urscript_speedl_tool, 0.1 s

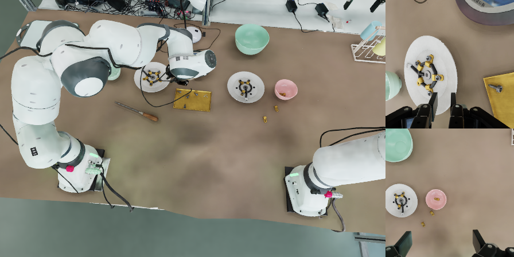R 595 535 698, -1 100 -2, 99 0 -13, 88. L -104 936 688, -52 80 31, 73 60 -32, 22. Camera 1044, 1 92 40, 100 -1 0

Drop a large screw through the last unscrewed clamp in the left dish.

speedl(in_tool([0.000, 0.000, 0.000, 0.00, 0.00, 0.00]), a=5) # right
rq_move(0) # right
speedl(in_tool([-0.010, 0.036, -0.005, 0.00, 0.06, -0.69]), a=5) # left
rq_move(192) # left
